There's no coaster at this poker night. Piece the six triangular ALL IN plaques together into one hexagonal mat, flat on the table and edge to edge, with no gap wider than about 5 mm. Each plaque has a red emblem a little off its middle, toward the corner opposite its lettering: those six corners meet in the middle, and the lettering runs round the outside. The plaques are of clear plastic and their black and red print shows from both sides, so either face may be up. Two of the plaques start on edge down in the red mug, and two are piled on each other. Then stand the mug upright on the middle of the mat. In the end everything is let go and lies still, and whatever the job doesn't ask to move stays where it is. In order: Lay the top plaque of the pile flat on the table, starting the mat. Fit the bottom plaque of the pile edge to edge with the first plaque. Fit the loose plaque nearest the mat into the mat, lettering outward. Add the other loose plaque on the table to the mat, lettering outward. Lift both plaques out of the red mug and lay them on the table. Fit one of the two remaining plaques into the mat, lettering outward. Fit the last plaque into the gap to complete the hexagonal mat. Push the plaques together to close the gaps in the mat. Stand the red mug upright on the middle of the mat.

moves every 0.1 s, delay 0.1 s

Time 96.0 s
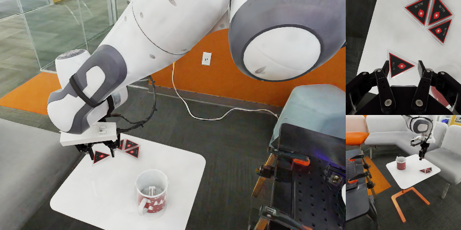C538 R450646372509600498599492514061e531515324

R496512532504511495490
R495518523503508495490
R494522514503505496490
R493522507503504497490
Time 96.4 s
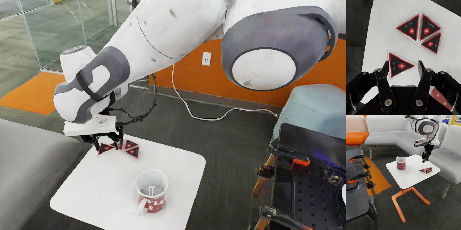C538 R451648381512599498599488505061e532522329

R492523503503503497490
R493520500503502497490
R493518500503501498490
R494516499503501498490
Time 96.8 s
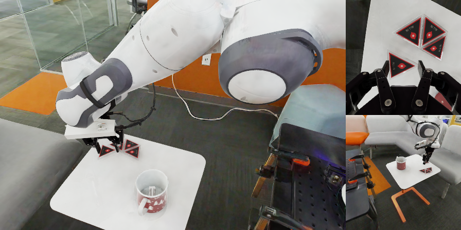C538 R450653383513599498599487503061e533528331

R495515499503501498490
R495515499502502498490
R495514499502502498490
R496511499502501498490
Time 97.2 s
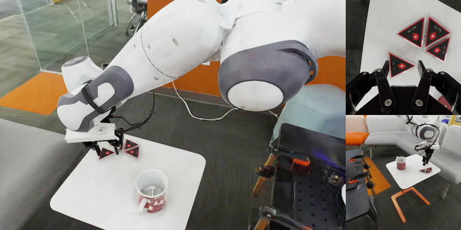C538 R450656383513599498599487503061e533532332

R496509499502501498490
R496507498502501498490
R496505497502501498490
R497505497502501498490
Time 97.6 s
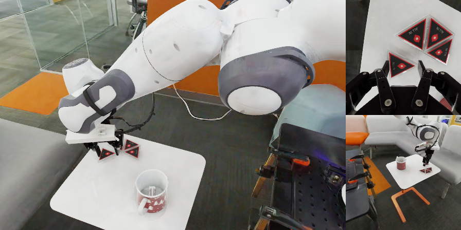C538 R450657383512599499599488503061e534534333

R498505497502502498490
R496504498
R492500499
R490496499
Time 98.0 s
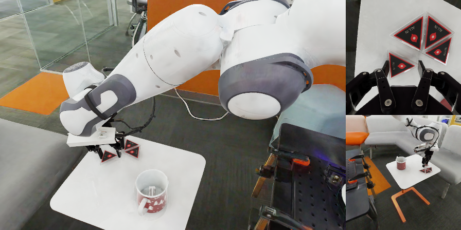C538 R451659383515599499599485501061e534536333

R492496499
R495496499
R497497499
R499497500
